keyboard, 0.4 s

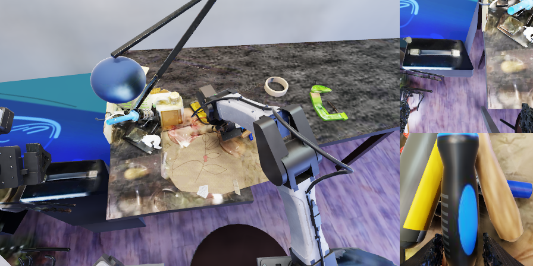R 129 691 459, 44 84 31, 26 22 -94, 34. L -343 397 192, -9 82 57, 99 4 10, 94. Camera 709, 0 84 54, 100 0 0

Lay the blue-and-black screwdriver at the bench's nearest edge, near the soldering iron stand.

R> d2 r1 w1 i1 e1 l1 x1
